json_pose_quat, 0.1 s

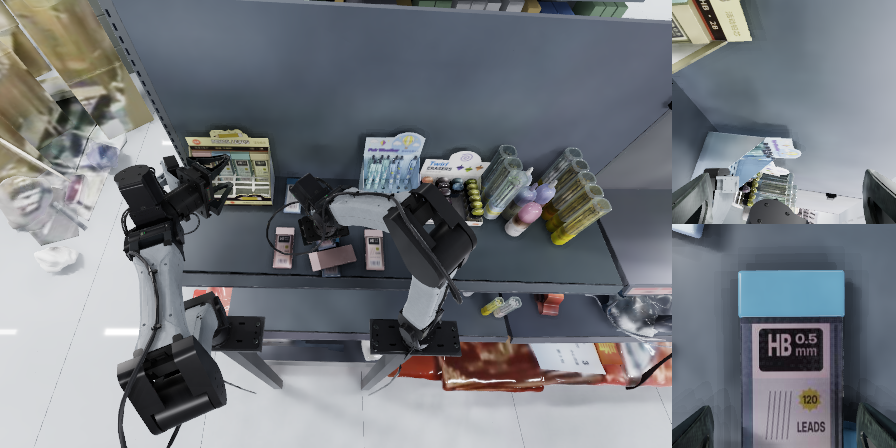R 262 -2 24, 28 11 -95, 30 -95 -2, 71. L 280 203 245, 81 -54 -22, 18 -12 98, 75. Camera -181 -26 844, 50 -1 -87, 2 -100 3
{"right": {"position": [0.262, -0.002, 0.024], "rotation": [0.035, -0.977, -0.147, -0.150], "gripper": 0.071}, "left": {"position": [0.280, 0.203, 0.245], "rotation": [0.552, 0.686, 0.370, 0.295], "gripper": 0.075}}

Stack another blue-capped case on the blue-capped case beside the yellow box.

{"right": {"position": [0.263, -0.005, 0.022], "rotation": [0.025, -0.980, -0.139, -0.138], "gripper": 0.072}, "left": {"rotation": [0.553, 0.686, 0.370, 0.295]}}
